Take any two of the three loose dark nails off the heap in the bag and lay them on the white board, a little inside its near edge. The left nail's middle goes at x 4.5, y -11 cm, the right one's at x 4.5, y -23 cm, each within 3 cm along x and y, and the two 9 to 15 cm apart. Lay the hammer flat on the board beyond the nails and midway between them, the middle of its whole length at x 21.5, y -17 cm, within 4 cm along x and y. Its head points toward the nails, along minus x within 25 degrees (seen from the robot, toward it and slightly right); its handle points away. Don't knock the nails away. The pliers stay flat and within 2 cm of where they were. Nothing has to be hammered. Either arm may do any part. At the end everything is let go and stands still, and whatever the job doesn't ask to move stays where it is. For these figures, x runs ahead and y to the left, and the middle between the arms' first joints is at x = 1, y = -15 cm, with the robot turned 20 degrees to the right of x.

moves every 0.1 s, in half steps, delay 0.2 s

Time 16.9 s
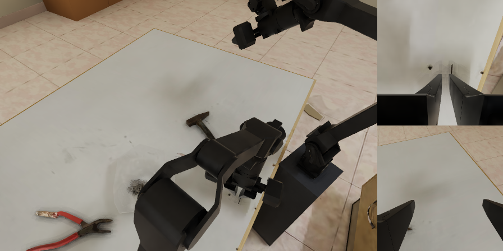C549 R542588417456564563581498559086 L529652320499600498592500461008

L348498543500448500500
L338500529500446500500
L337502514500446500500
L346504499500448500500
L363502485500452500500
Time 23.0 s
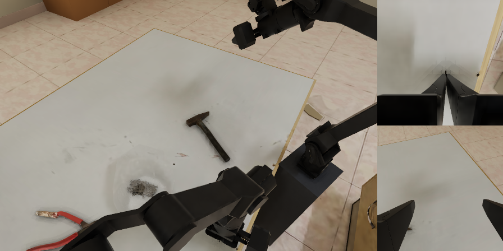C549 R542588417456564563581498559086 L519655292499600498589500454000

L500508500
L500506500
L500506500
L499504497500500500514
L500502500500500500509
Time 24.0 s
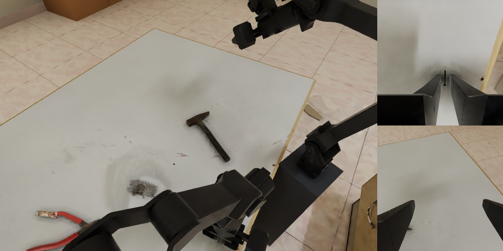C549 R542588417456564563581498559086 L519657292499600499589500454007

hold
hold
L500488500500500500540
L500476500500500500540
L502474501500500500531
L502486501500500500509
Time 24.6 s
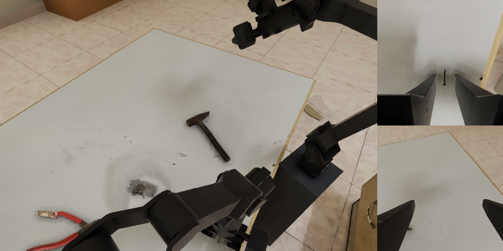C549 R542588417456564563581498559086 L519655292499600498589500454043

L502494501
hold
hold
L496498505501498498500
L486492516501490498500
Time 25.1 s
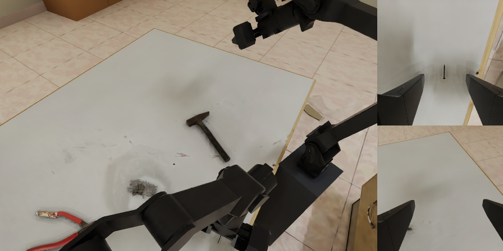C549 R542588417456564563581498559086 L519653292499600498589501454051

L469484528500480500500
L450476540500472500500
L435470548500464500500
L420466549500458500500
L406460546500452500500
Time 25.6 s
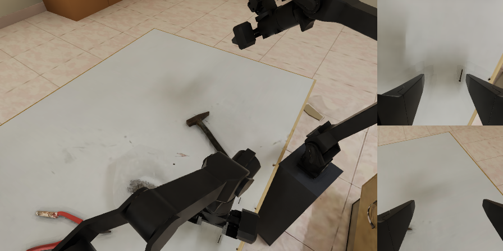C549 R542588417456564563581498559086 L510649299499600498596500471051

L392456539500448500500
L385454528500444500500
L379454514500444500500
L379452501500444500500
L384452488500444500500
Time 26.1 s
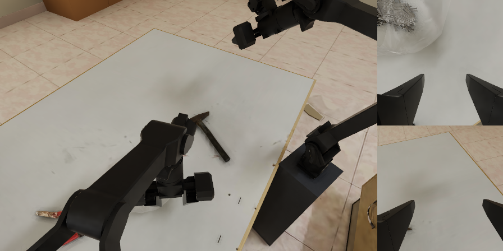C549 R542588417456564563581498559086 L481637308500600498598500522051

L392456476500446500500
L406460466500450500500
L418464462500454500500
L433468460500460500500
L449474464500468500500
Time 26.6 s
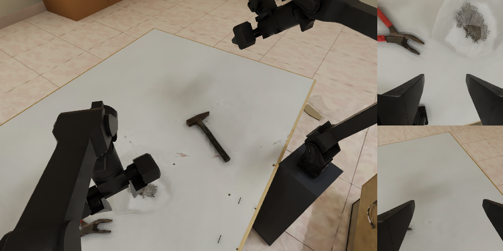C549 R542588417456564563581498559086 L456627301501600498579500561051

L465482473500476500500
L479490482500486500500
L492496493
hold
hold
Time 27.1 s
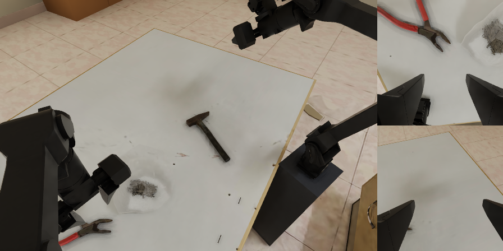C549 R542588417456564563581498559086 L450623296502600499569500573051

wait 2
R492510499496500499500
R472536495484498497500
R446570486467498493500
R425600472453500488500
R414626454444500483500
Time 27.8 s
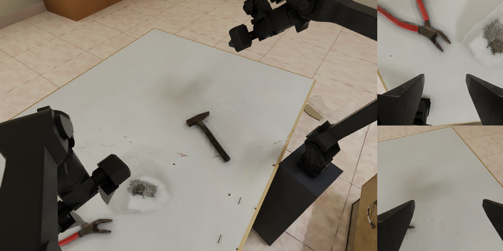C549 R537595416457571555580502560086 L450623296502600499569500572051

R414642437443502476500
R423646423445506469500
R437640413452508462500
R455630409458508461500
R469608416468508464500
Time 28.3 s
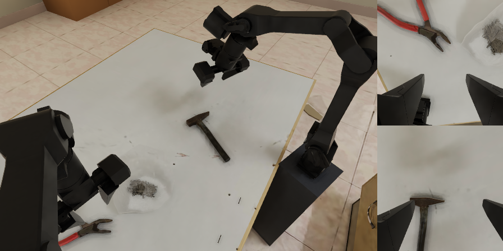C549 R516632397482597513585509552086 L450623296502600499569500572051

R482582435477506469500
R492548461487504481500
R499518485496502492500
R499502496
hold
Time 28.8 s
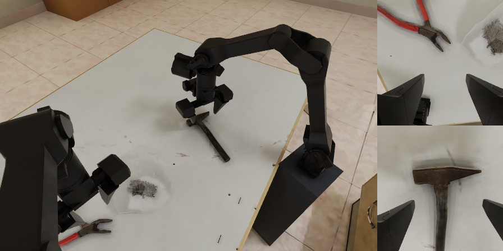C549 R513647386501600500587499549086 L450623296502600499569500572051

hold
hold
R500510494500502500469
R502520488500502500469
R501526484499502502483
R501526485499502502505
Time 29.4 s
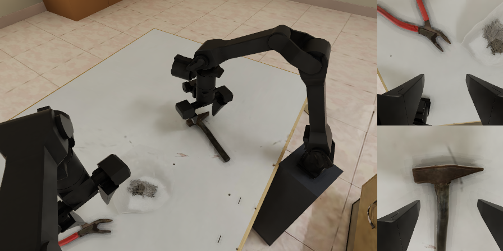C549 R513649385501600500588499548051 L450623296502600499569500572051

R501524485
R499522485500502500500
R499514489
R499514496500502500488
R500518500500500500488
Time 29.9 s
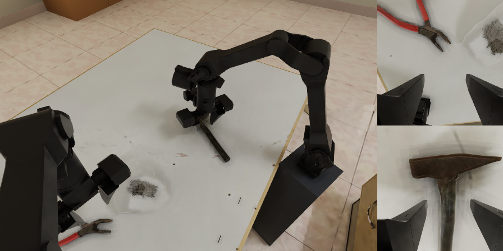C549 R513654381500600500589500546050 L450623296502600499569500572051

R500516500
R501510498498500499496
R499506497500500500491
R500504500500500500468
R499502502500500500465
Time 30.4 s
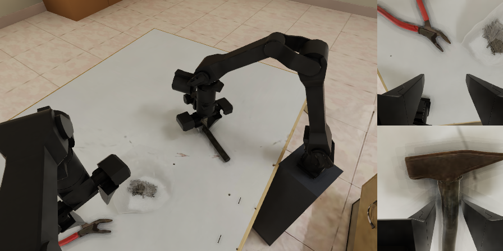C549 R514657381500600500589500546035 L450623296502600499569500572051

R502502501500500500479
R500500500500500500484
R501502498500500500484
R500500500500500500484
R502488501
R500476500
R497480501
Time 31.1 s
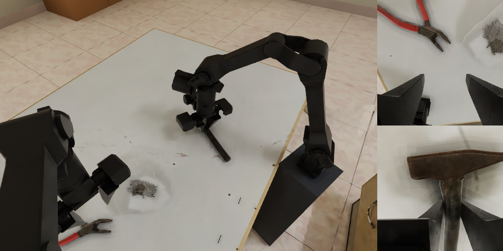C549 R513657381500600500589500546017 L450623296502600499569500572051

R495478496501490503490
R494474492500480500490
R494466492502474501490
R495476496501484503490
R499488497499494502490
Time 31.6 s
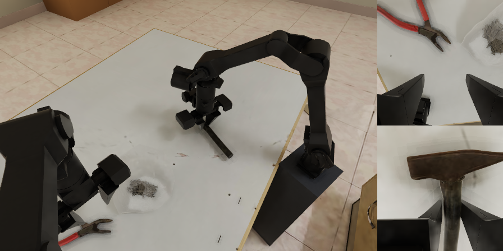C549 R513651380501600500583499555017 L450623296502600499569500572051

R497496501
R497496501
hold
R497496501
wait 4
R501500498
R499500496500494500490
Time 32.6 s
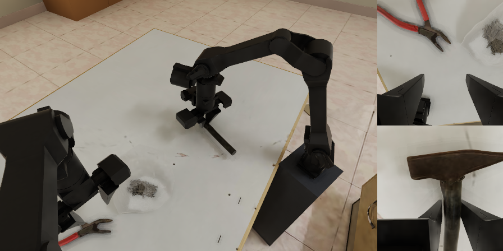C549 R513650380500600500582500558017 L450623296502600499569500572051

R497500495500488500490
R494500492500484500490
R496500488501478498490
R494502485501472498490
R493502483500468500490
R489500482502464501490
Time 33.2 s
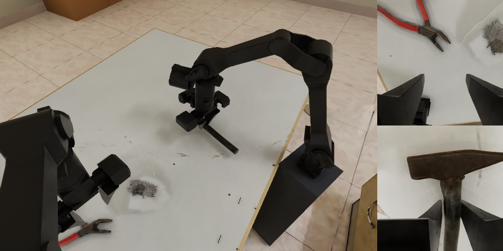C549 R512650377501600500572500570017 L450623296502600499569500572051

R490500480502460501490
R491502476501454498490
R491502476501452498490
R490500473500448500490
R489500471502446501490
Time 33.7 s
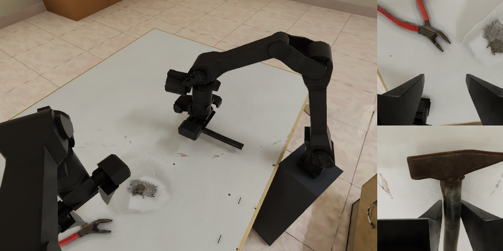C549 R510650371501600500538500592017 L450623296502600499569500572051

R488500468502442501490
R488502468502440501490
R488502466501438498490
R491502465501436498490
R491500465502434501490
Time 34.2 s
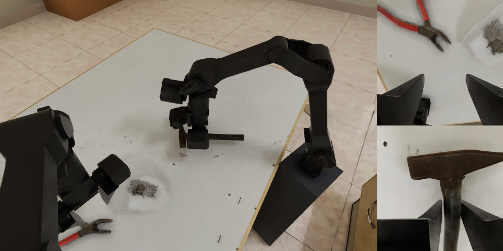C549 R507650364501600500493500600017 L450623296502600499569500572051

R491502463502434501490
R492502461503432499490
R492502461503432499490
R493500459500430500490
R495502460500430500490
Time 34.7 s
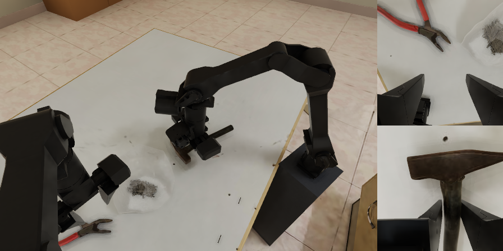C549 R505650355501600500439501579017 L450623296502600499569500572051

R495502460503432499490
R496502463503432499490
R494502462502432501490
R496500463502434501490
R496500463502436501490
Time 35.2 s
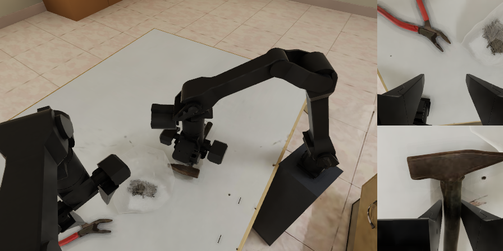C549 R504651344501600501403501525017 L450623296502600499569500572051

R498500461502436501490
R499502466502438501490
R501502466501442498490
R501502466501444498490
R500502468502446501490
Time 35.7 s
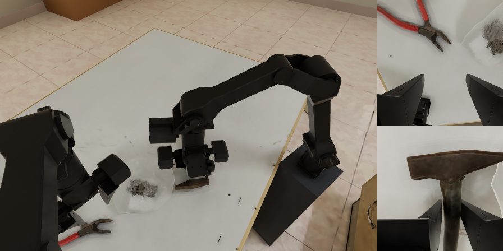C549 R503651336501600501403501477017 L450623296502600499569500572051

R501500471502450501490
R503502473502454501490
R503500473500458500490
R501500477500462500490
R501500479502464501490
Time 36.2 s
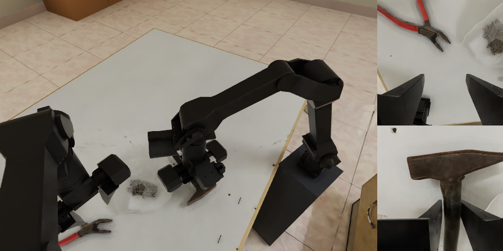C549 R504651329501600501421502439017 L450623296502600499569500572051

R502502482502470501490
R501502485500476500490
R501502490500480500490
R501500492500486500490
R500500494500492500490
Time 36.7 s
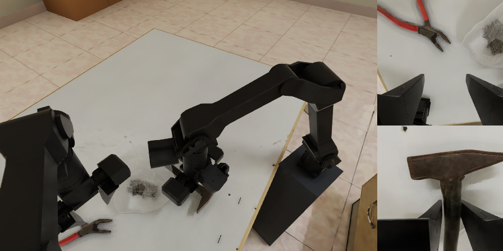C549 R504651325501600501438502421017 L450623296502600499569500572051

hold
hold
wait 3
R500508500
R500516500
R502520501
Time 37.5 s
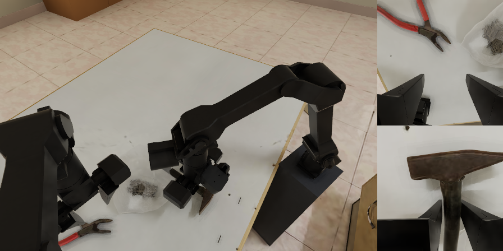C549 R504652325501600501441502419017 L450623296502600499569500572051

R502518501
R499516502
R499514502
R500510500
R503508499
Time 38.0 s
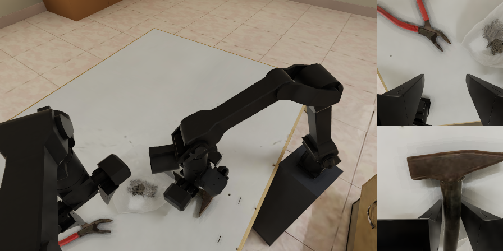C549 R504656325501600501441502419017 L450623296502600499569500572051

R502508501
R500504500500500500526
R500502500500500500526
R500500500500500500523
R502500501
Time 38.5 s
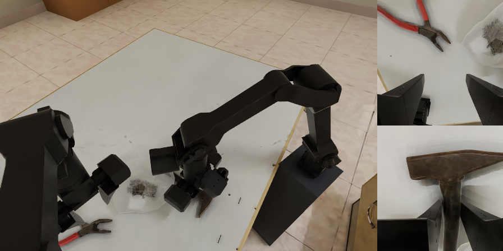C549 R504657325501600501441501419040 L450623296502600499569500572051

hold
hold
hold
hold
R500490500500500500524
R500476500500500500524
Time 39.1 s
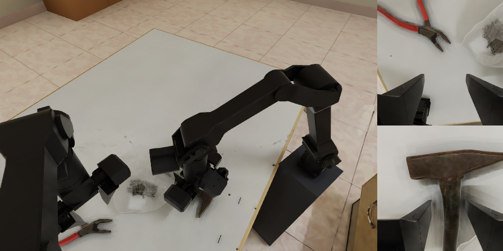C549 R504657325501600501441501419042 L450623296502600499569500572051

R500468500500500500512
R500478500
R498490499
hold
hold
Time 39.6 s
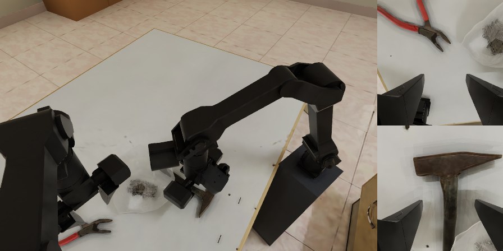C549 R504652325501600501441502419066 L450623296502600499569500572051

hold
R503486505
R509454522501506498500
R516416539501512498500
R529394550501514498500
R535402546501514498500
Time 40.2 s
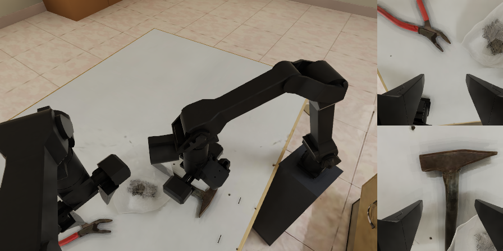C549 R505644328501600501439502421066 L450623296502600499569500572051

R527434532501510498500
R513472513
R503494503
hold
hold
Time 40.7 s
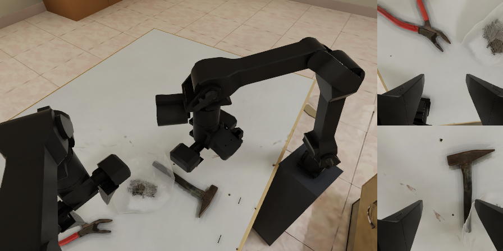C549 R511629335503600502433503425066 L450623296502600499569500572051

hold
hold
hold
hold
hold
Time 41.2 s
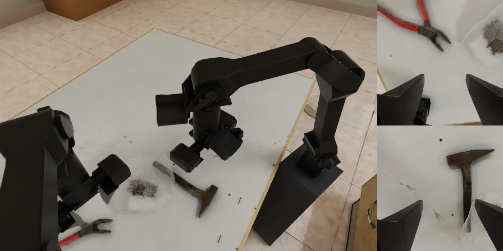C549 R511629335503600502433503426066 L450623296502600499569500572051

hold
hold
hold
hold
hold
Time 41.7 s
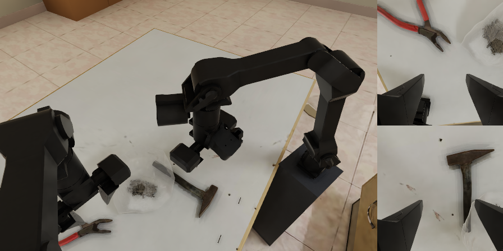C549 R511629335503600502433503426066 L450623296502600499569500572051

hold
hold
hold
hold
hold
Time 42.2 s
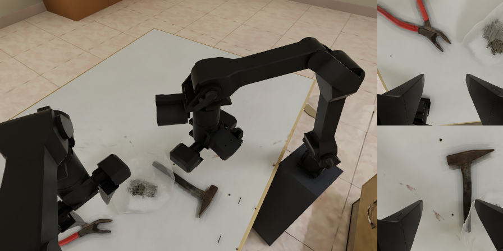C549 R510629335503600502433503426066 L450623296502600499569500572051

done
